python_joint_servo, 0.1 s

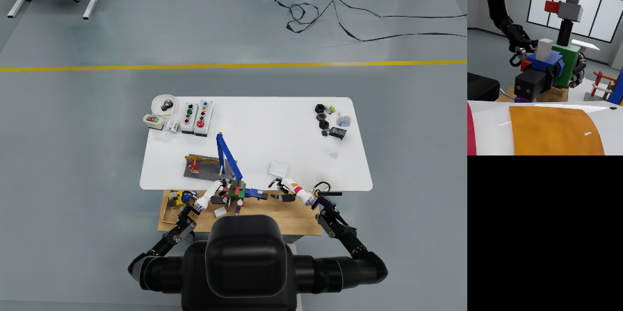R joints 6 -40 54 89 -80 7 26, 341 -148 155, -19 98 -6, 95 20 23, 30, tips -71 111 181, -80 170 200, -69 120 144, -87 119 134, -108 124 126. L joints -3 17 -48 -88 85 8 -21, 332 15 158, -17 -97 16, 99 -17 2, 64, tips -1 129 174, 1 212 181, 17 144 132, 32 153 122, 53 161 116. Camera -15 8 1237, 44 1 -90, 1 -100 -1
right.servo_j([0.098, -0.696, 0.943, 1.561, -1.401, 0.121, 0.449])
right.gripper.move(0.030)
right.move_thumb(-0.071, 0.111, 0.181)
right.move_index(-0.080, 0.170, 0.200)
right.move_middle(-0.069, 0.120, 0.144)
right.move_ring(-0.087, 0.119, 0.134)
right.move_little(-0.108, 0.124, 0.126)
left.servo_j([-0.058, 0.294, -0.838, -1.536, 1.487, 0.133, -0.366])
left.gripper.move(0.064)
left.move_thumb(-0.001, 0.129, 0.174)
left.move_index(0.001, 0.212, 0.181)
left.move_middle(0.017, 0.144, 0.132)
left.move_ring(0.032, 0.153, 0.122)
left.move_little(0.053, 0.161, 0.116)

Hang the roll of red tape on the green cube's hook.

right.servo_j([0.224, -0.757, 0.974, 1.633, -1.385, 0.208, 0.370])
right.gripper.move(0.036)
left.gripper.move(0.048)
left.move_index(0.001, 0.211, 0.182)
